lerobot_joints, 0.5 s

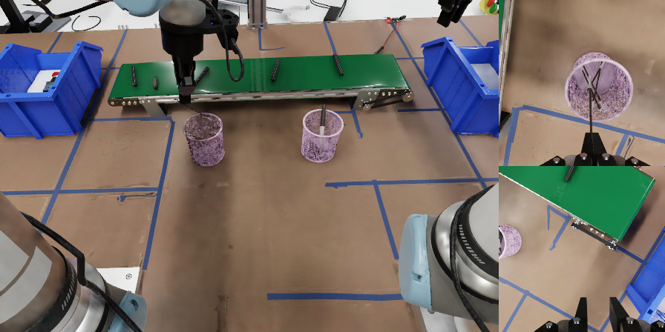R joints 75 -96 103 -100 -87 -45, 480 -355 294, 4 2 -100, 51 -86 0, 23. L joints -105 -93 -113 -69 98 60, 420 164 171, -5 15 -99, -97 -26 1, 1. Camera -123 23 614, 63 1 -78, -1 -100 -3
{"right_j1.pos": 75.0, "right_j2.pos": -96.3, "right_j3.pos": 103.1, "right_j4.pos": -100.0, "right_j5.pos": -87.4, "right_j6.pos": -45.4, "right_grip.pos": 26, "left_j1.pos": -104.8, "left_j2.pos": -93.0, "left_j3.pos": -112.5, "left_j4.pos": -68.5, "left_j5.pos": 98.3, "left_j6.pos": 59.8, "left_grip.pos": 2}

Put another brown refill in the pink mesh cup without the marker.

{"right_j1.pos": 75.0, "right_j2.pos": -96.3, "right_j3.pos": 103.1, "right_j4.pos": -100.0, "right_j5.pos": -87.4, "right_j6.pos": -45.4, "right_grip.pos": 25, "left_j1.pos": -109.9, "left_j2.pos": -100.5, "left_j3.pos": -109.8, "left_j4.pos": -69.5, "left_j5.pos": 105.0, "left_j6.pos": 53.4, "left_grip.pos": 0}
